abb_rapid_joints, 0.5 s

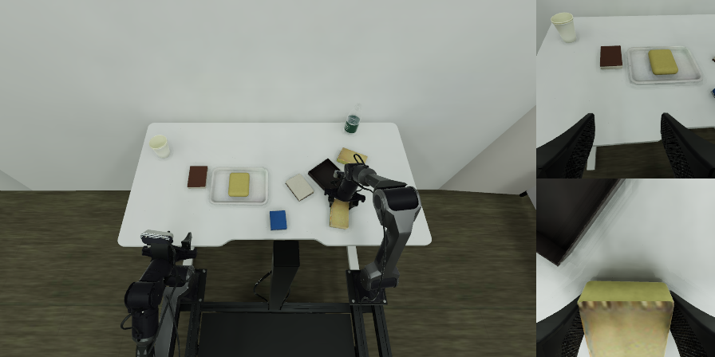R joints 7 113 -61 3 51 16, 305 -255 14, -13 3 -99, -18 -98 0, 66. L joints -1 -1 -27 -3 66 1, 101 299 219, 82 -7 -57, -5 -100 4, 59. Camera -161 32 1033, 50 0 -87, 1 -100 1
T_ROB_R: MoveAbsJ [7.5,112.9,-61.2,3.1,51.2,15.8], vmax, fine, tool0;
T_ROB_R: g_MoveTo 65.7;
T_ROB_L: MoveAbsJ [-1.0,-1.0,-27.3,-2.9,65.6,1.3], vmax, fine, tool0;
T_ROB_L: g_MoveTo 59.5;

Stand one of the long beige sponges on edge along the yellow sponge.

T_ROB_R: MoveAbsJ [7.6,109.2,-63.5,3.2,56.9,15.6], vmax, fine, tool0;
T_ROB_R: g_MoveTo 25.4;
T_ROB_L: MoveAbsJ [-2.5,7.1,-27.0,-8.6,61.8,1.9], vmax, fine, tool0;
T_ROB_L: g_MoveTo 58.6;
